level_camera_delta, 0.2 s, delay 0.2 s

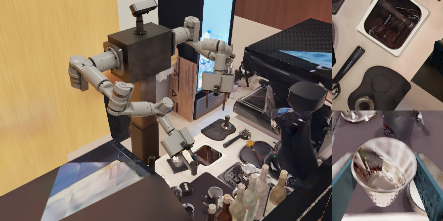R 134 1155 1218, 55 58 -60, -74 0 -67, 41. L 255 995 1488, -5 97 -24, -97 0 22, 78. Base. Camera 1282, 0 56 83, 100 0 0

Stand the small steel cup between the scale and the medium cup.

R474481509500500500459 L500500500500500500499 B500500500
